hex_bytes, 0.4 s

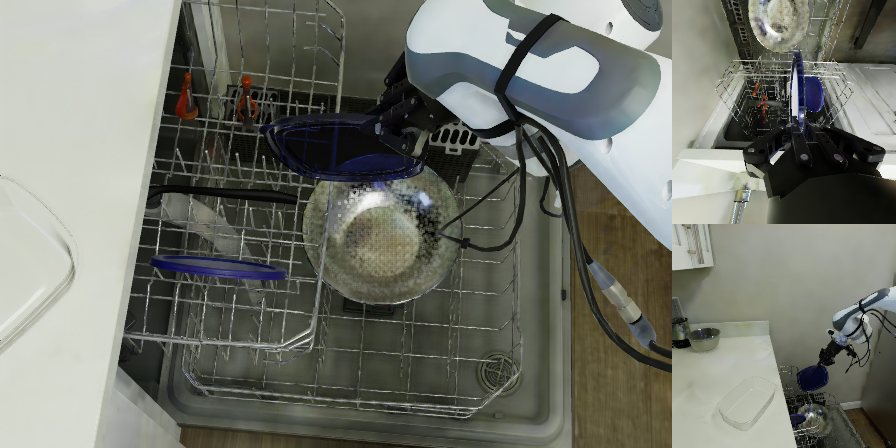R 72 874 435, -54 83 8, -9 4 -100, 11. Camera 852, 3 94 34, 100 -4 0

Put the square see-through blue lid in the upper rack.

6506B093E817832804FEA
